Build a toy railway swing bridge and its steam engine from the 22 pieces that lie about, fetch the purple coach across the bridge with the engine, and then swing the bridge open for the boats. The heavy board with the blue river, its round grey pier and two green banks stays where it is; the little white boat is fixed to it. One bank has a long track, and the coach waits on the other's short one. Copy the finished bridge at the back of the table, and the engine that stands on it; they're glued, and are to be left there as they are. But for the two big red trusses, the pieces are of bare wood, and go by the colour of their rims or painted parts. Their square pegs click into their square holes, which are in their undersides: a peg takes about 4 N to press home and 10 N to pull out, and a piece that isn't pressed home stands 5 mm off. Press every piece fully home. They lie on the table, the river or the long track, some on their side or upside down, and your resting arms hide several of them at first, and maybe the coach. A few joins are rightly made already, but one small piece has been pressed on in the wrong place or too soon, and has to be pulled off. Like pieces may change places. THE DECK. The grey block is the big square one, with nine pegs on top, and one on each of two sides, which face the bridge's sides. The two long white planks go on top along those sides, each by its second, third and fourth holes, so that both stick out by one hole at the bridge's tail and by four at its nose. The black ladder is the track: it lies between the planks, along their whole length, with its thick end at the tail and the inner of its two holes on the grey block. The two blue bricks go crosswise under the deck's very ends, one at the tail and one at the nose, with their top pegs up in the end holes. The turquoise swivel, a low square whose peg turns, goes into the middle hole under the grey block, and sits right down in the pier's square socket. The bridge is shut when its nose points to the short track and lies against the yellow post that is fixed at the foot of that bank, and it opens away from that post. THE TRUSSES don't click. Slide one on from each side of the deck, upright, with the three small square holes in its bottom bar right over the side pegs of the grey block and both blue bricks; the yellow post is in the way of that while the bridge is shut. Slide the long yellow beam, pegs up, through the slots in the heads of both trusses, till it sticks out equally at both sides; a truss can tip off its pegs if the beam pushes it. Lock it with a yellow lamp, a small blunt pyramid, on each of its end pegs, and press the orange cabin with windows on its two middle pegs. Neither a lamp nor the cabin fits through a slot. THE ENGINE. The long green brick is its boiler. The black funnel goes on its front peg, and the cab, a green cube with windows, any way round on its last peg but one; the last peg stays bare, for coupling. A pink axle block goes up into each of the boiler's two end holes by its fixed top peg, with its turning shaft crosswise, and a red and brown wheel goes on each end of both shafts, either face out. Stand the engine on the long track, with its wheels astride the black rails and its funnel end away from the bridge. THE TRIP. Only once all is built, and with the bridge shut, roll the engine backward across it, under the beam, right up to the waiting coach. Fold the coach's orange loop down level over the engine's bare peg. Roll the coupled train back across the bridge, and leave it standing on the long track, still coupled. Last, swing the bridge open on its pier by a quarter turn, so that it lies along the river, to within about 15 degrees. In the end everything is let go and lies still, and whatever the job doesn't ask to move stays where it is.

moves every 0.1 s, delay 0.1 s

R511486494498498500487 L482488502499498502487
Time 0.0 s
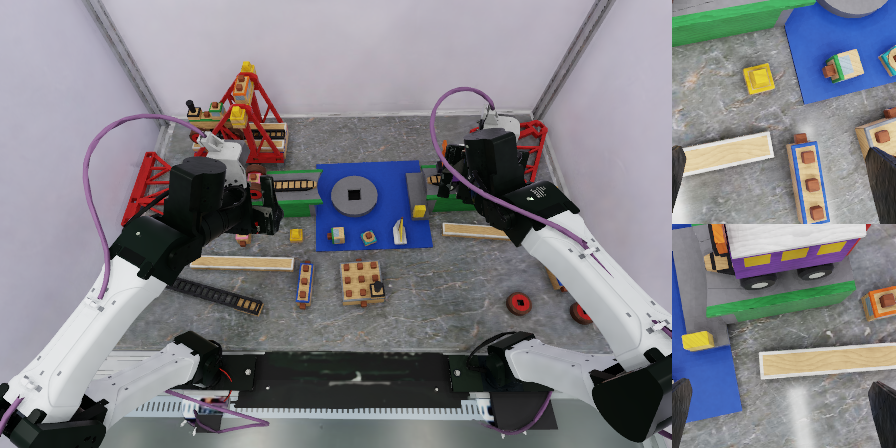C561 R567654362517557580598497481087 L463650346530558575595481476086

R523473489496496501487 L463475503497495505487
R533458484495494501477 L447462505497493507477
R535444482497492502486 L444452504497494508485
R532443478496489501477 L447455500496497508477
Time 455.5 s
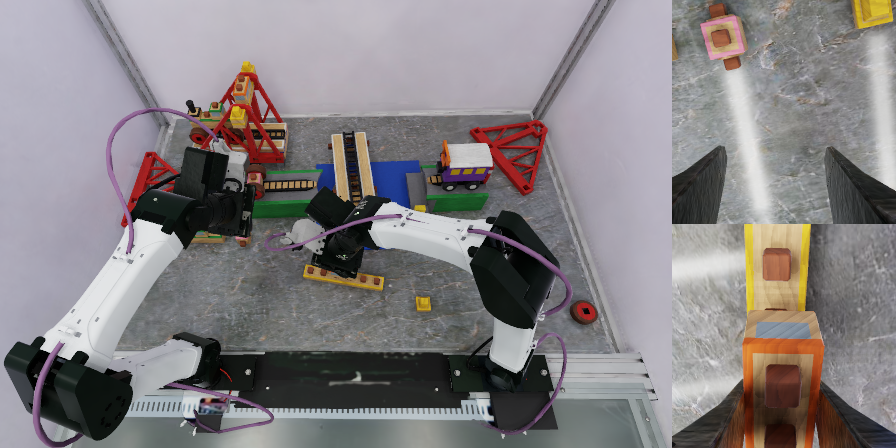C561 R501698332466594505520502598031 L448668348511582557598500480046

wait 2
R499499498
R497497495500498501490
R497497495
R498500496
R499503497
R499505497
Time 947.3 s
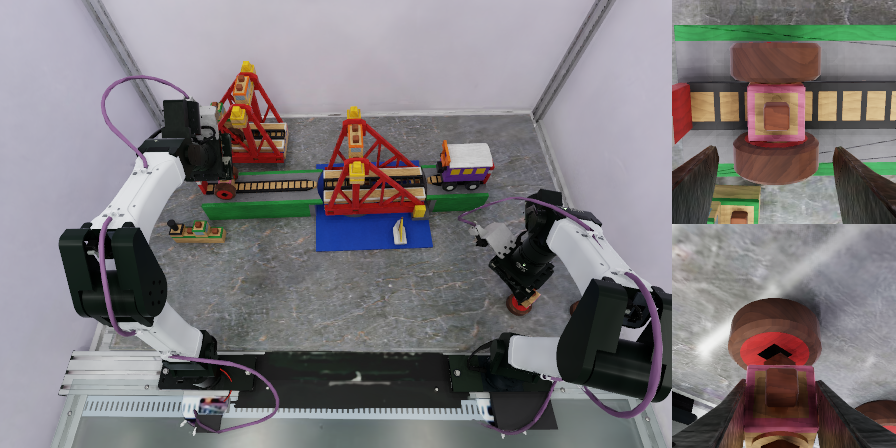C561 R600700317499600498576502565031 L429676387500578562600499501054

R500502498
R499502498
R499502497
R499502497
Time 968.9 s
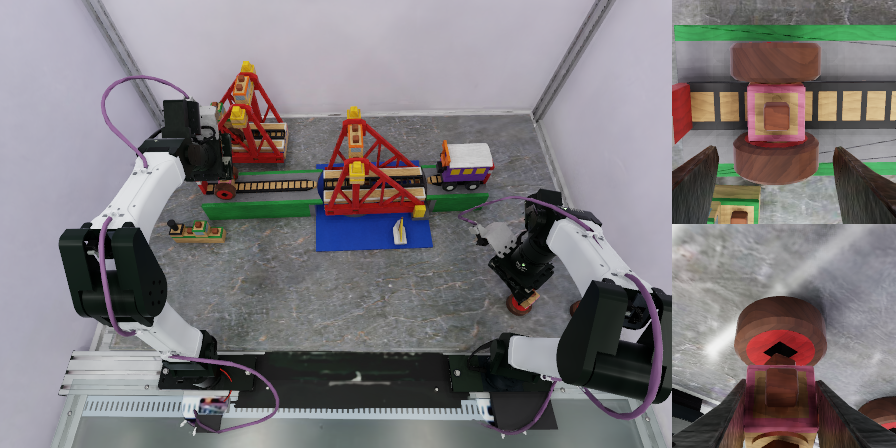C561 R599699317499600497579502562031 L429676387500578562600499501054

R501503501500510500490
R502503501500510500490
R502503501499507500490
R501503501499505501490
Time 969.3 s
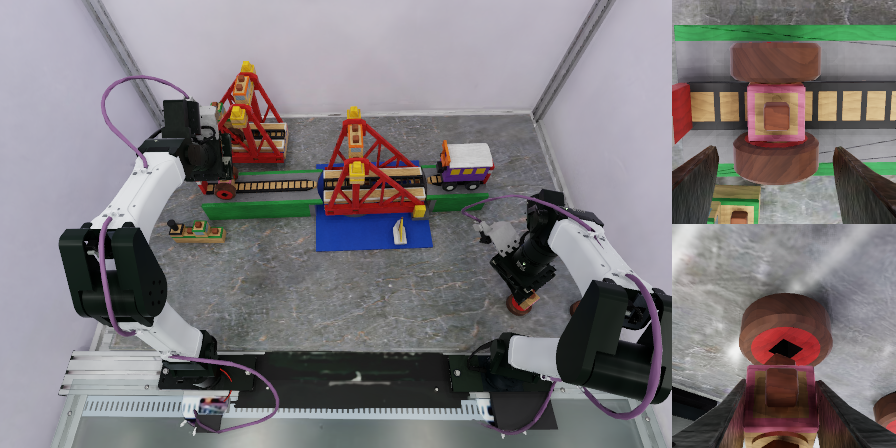C561 R599699316499600497584502554031 L429676387500578562600499501054

R501503502
R501503502
R501503503
R500503503
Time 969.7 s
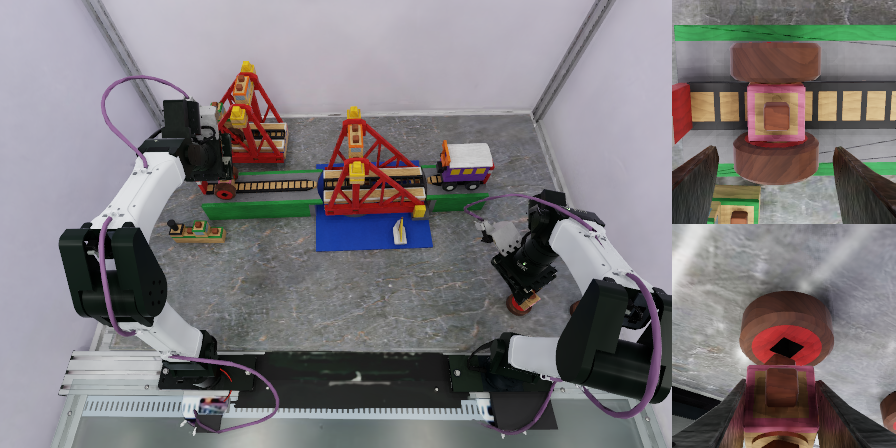C561 R599700316499600497585502552031 L429676387500578562600499501054

R500502503
R500501502
R500500503
R500500502
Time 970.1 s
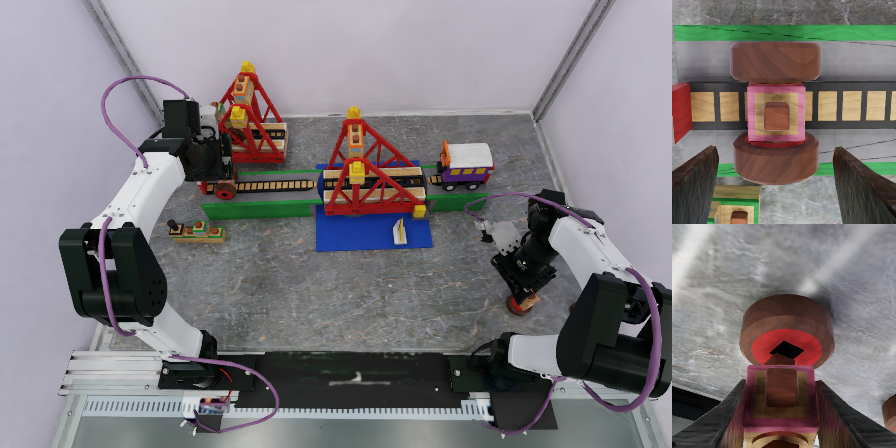C561 R599700316499600496586503551031 L429676387500578562600499501054

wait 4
R500501500
R500501501
R501502501
R501502501
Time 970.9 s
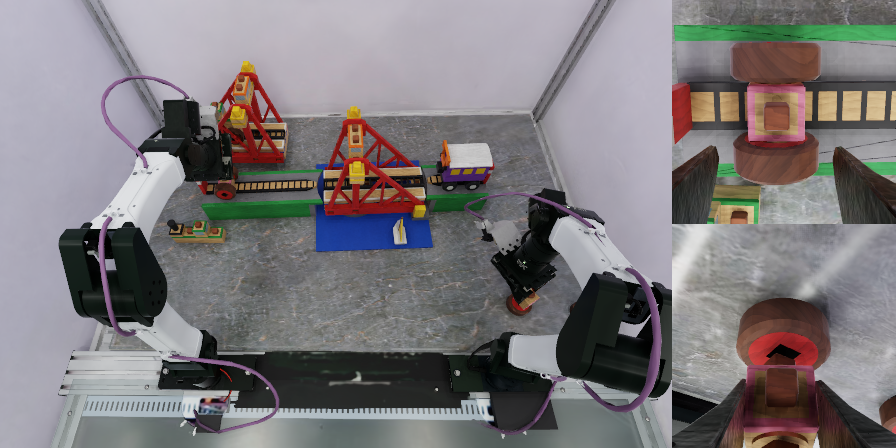C561 R599700317498600497586503551031 L429676387500578562600499501054

R501502501
R500502501
hold
hold
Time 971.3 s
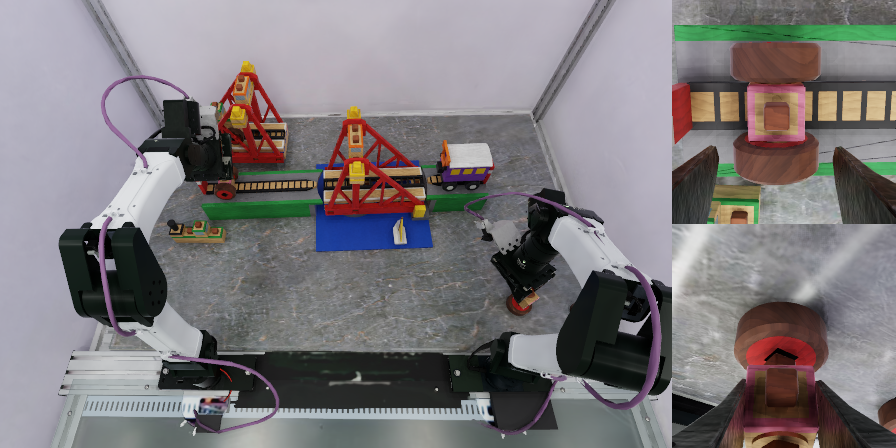C561 R600701317498600497586503551031 L429676387500578562600499501054

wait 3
R500502500
R500502500
R500503500499499500490
R500503499
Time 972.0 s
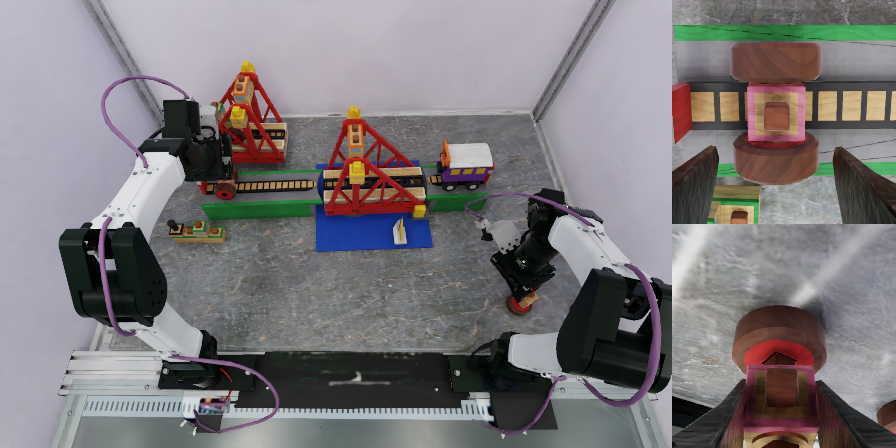C561 R600701317498600497586503551031 L429676387500578562600499501054

R500503499
R500503499
R500503499
R500503499
R500503499
R500503499
R500503499
R500503499
R500503499
R500500500
R500498501501500500490
R501497501
R501497501502500499490
R500497501
R500497500
R500497499501500500490
R500497499
R500497499
R499497499
R499497499
R499497499
R499498499
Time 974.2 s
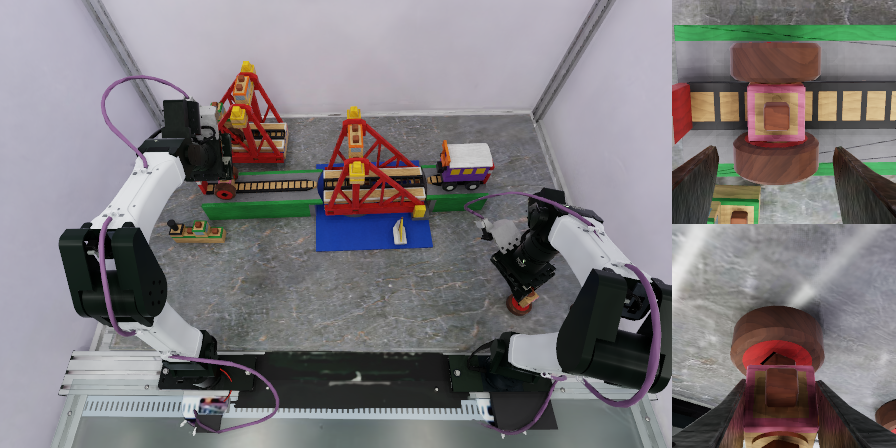C561 R600701318499600498586502551031 L429676387500578562600499501054

R499499498
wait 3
R500500499
R500500498
R500500498499500500490
hold
hold
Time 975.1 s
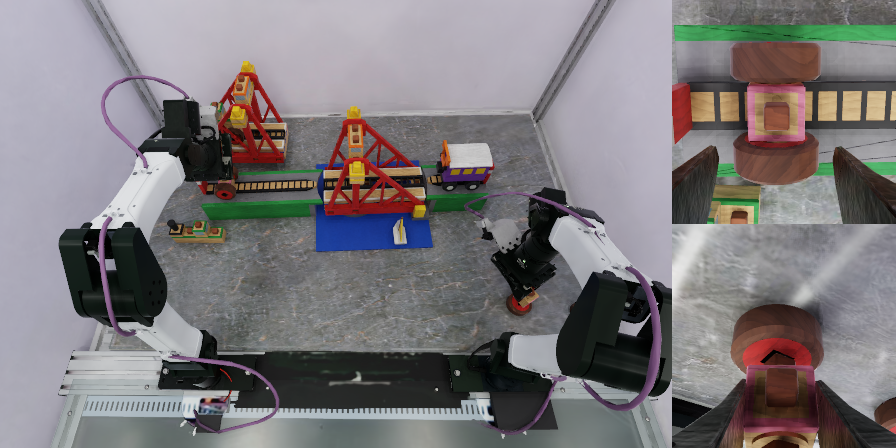C561 R600700318499600498586502551031 L429676387500578562600499501054

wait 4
R500501499
R500502499498500500490
R500502498
R500502498
R501502499
R501502499
R501502499
hold
hold
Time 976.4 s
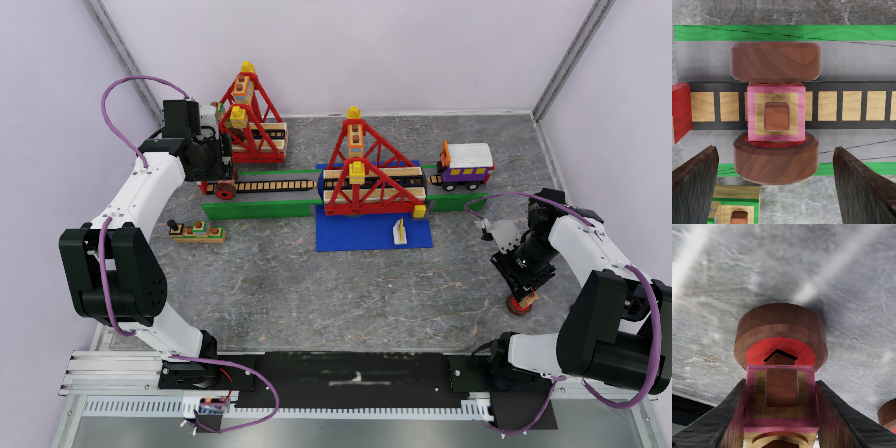C561 R599701317498600497586503551031 L429676387500578562600499501054

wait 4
R500500501
R500500502
R500500502
R501499502
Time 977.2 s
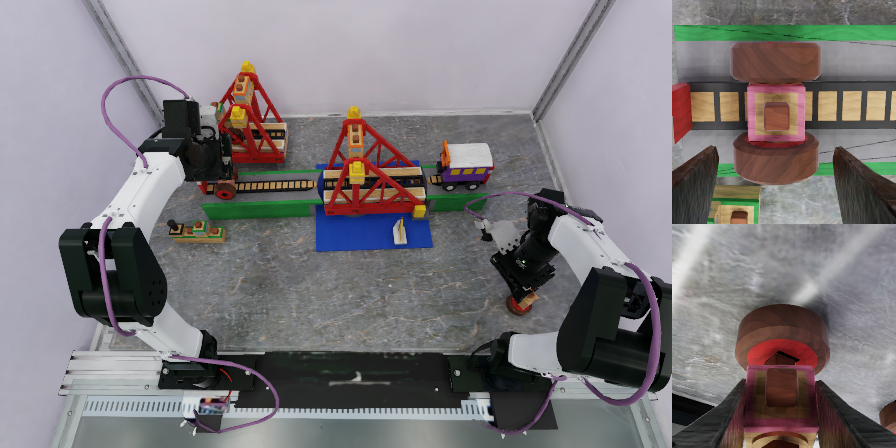C561 R599701317498600496586504551031 L429676387500578562600499501054

R501499503
R501499502
hold
hold
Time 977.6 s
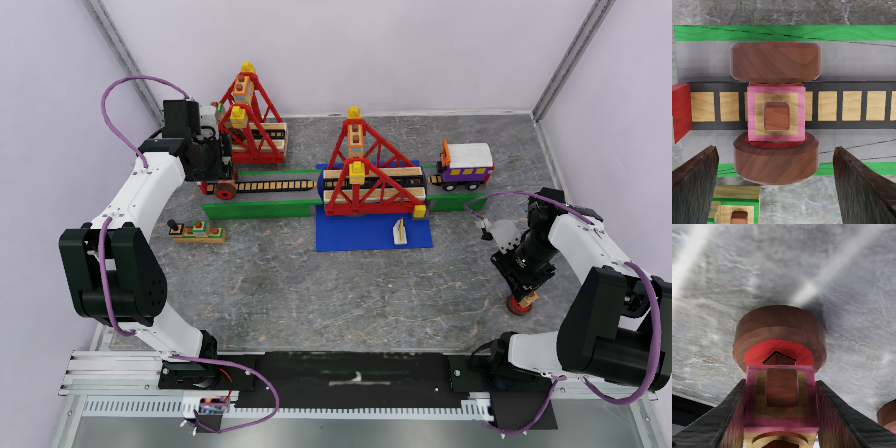C561 R600701318498600496586504551031 L429676387500578562600499501054

hold
R500501500
R500502500
R500502500
R499503499
R499503498499500501490
R499504497
R499504497
R499503497
R500503497
R500503497
R500502497
R499502497
R499502497
R499502497
R499502498
R499502498
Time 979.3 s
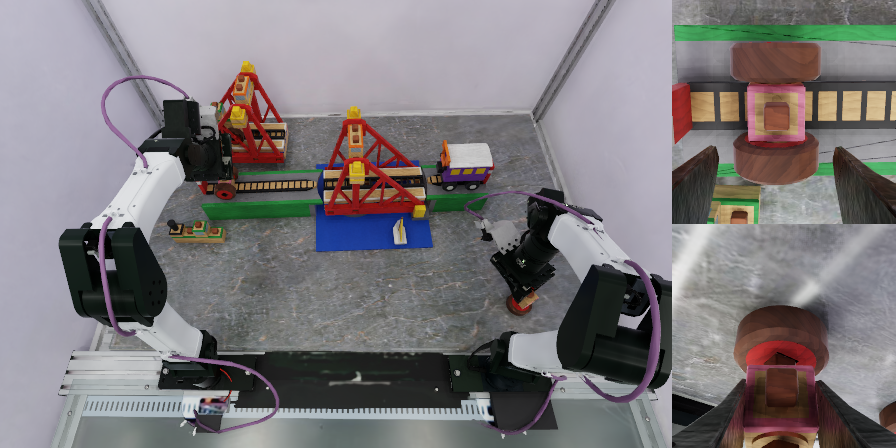C561 R600701317498600495586504551031 L429676387500578562600499501054

R499502498
hold
hold
hold
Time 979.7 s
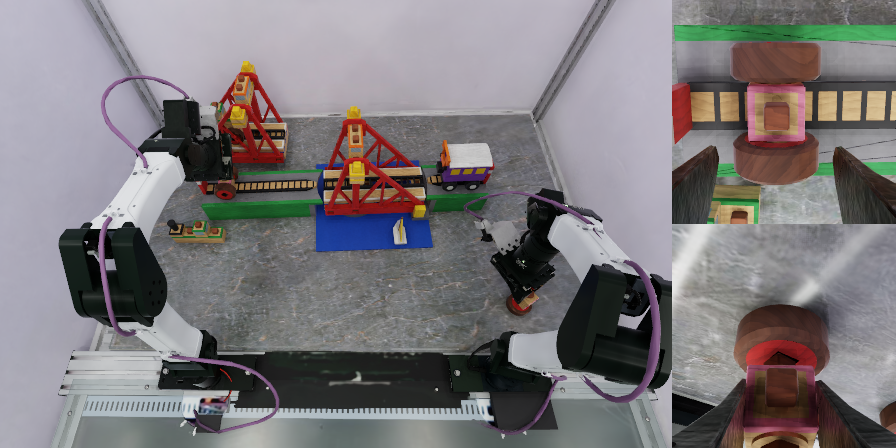C561 R600701317498600495586504551031 L429676387500578562600499501054

R500501499499500500490
R500501498
R500501497
R501502496498500500490
R501502496
R501502495
R501502495497500499490
R502500497
R502498498
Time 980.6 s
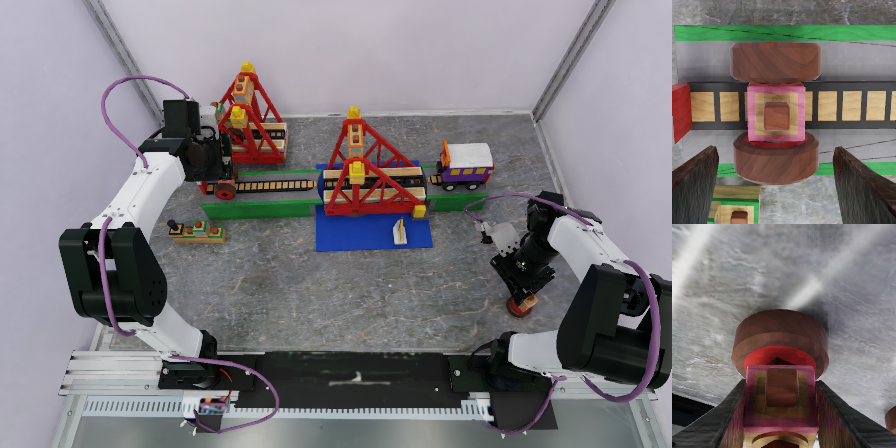C561 R600702316498600494586505551031 L429676387500578562600499501054

R502498499
R502498498
R503498498
R503498498
R503498499
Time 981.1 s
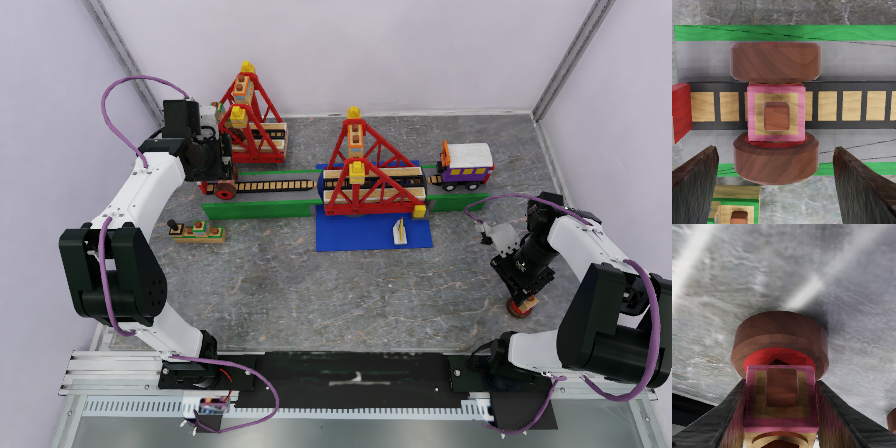C561 R600703315497600493586506551031 L429676387500578562600499501054

R502497500
R502497500
R502497500
R502497500
R502498500
R501498500
R501498501
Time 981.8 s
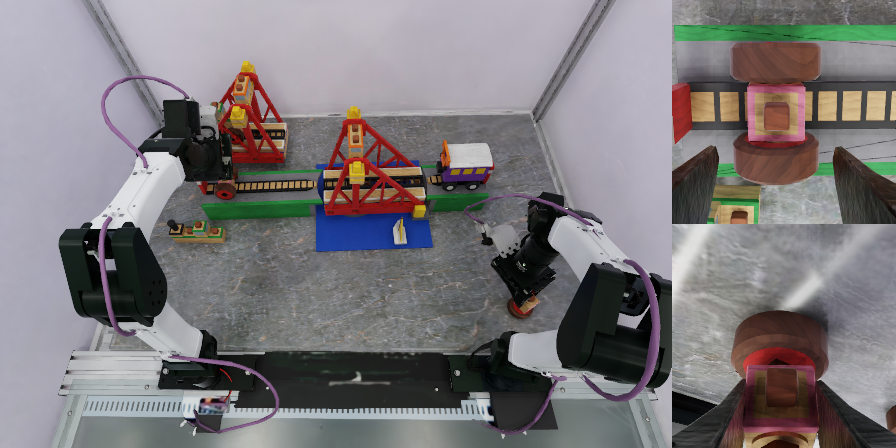C561 R600702315498600493586505551031 L429676387500578562600499501054

R500498501
R500498502
R500498502
R500498502
R500498503
R500499503
R500499503
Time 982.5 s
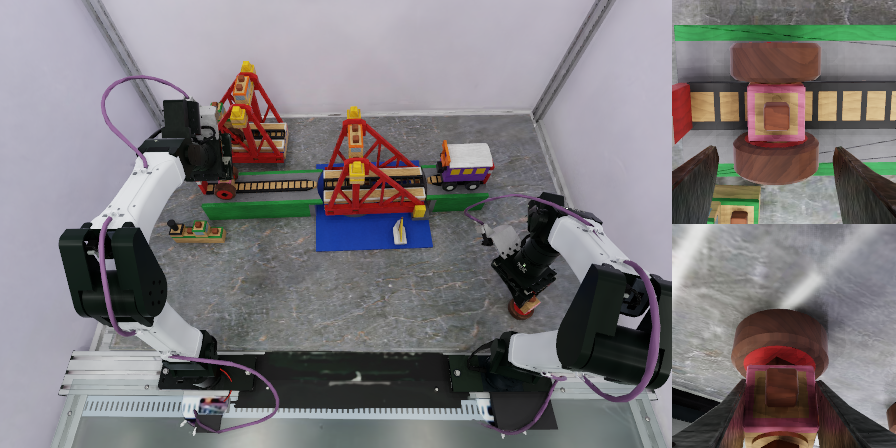C561 R600702315499600492586505551031 L429676387500578562600499501054

R500499502
R500500502
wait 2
R500502501
R500503500
R499506500
R498509499500500501490
R497511497499500502490
R497511496
R497511495
R497510493497500502490
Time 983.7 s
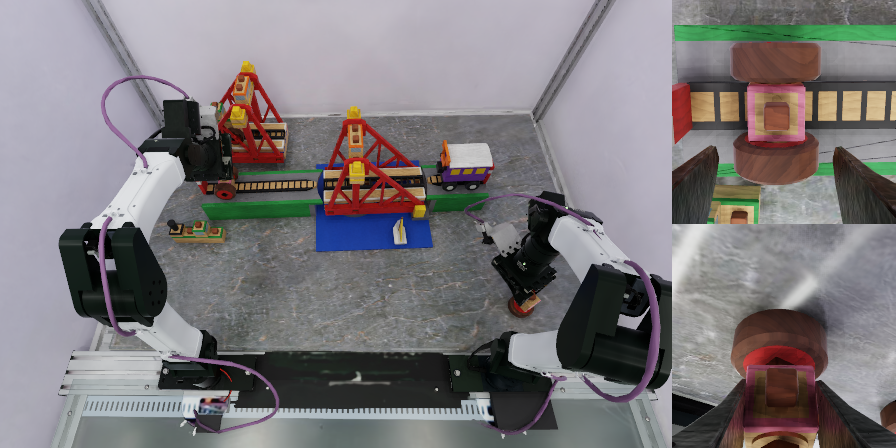C561 R601702316499600494586504551031 L429676387500578562600499501054

R497510493497500502490
R497509493497500502490
R497510493497500502490
R497508493497500502490
